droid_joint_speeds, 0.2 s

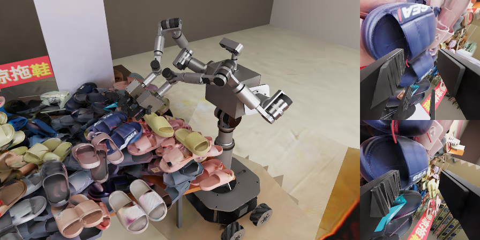R joints 52 81 -57 -89 76 39 5, 589 -198 374, 86 4 -51, 47 35 81, 55. L joints -54 96 -145 57 -114 -53 -4, 565 -80 365, 72 -24 -65, 69 20 69, 45. Camera 1066 1092 1197, -46 -68 -56, -83 56 0

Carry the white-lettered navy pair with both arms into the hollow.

[-0.10, 0.02, 0.00, 0.04, -0.11, -0.01, 0.09, 0.33, 0.08, 0.06, 0.03, -0.06, 0.03, 0.04, -0.02, 0.34]
